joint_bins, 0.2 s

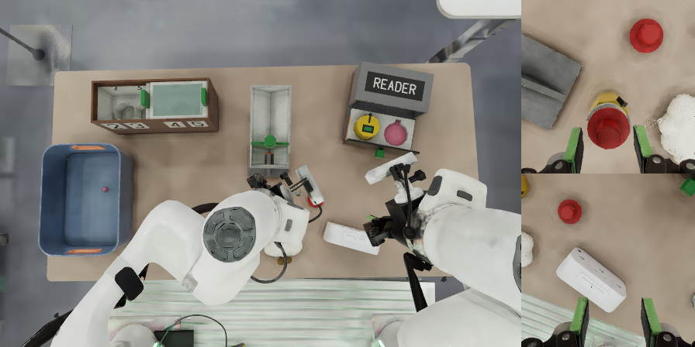R joints 17 -24 5 -131 2 113 -2, 417 -239 236, 8 3 -100, 41 -91 0, 44. L joints -45 6 3 -118 -6 137 24, 452 -25 123, 12 -21 -97, -88 -48 0, 44. Camera 457 -1 845, 8 1 -100, -2 -100 -1

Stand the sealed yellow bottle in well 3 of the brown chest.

128 128 128 128 128 128 128 136 128 129 128 126 128 131 129 136
